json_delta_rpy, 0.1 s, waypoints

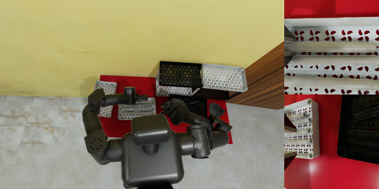R 252 -140 159, 3 37 -93, -100 10 1, 34. L 370 89 20, 0 0 -100, -100 8 0, 17. Camera 25 26 1290, 31 -2 -95, -9 -100 -1

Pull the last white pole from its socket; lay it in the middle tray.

{"right": {"position": {"x": 1.7, "y": 1.4, "z": 2.2}, "rotation": {"roll": -0.1, "pitch": -0.1, "yaw": 0.2}}, "left": {"position": {"x": 0.7, "y": -1.4, "z": -0.6}, "rotation": {"roll": 0.0, "pitch": -0.5, "yaw": 0.2}, "grip": 0.01}}
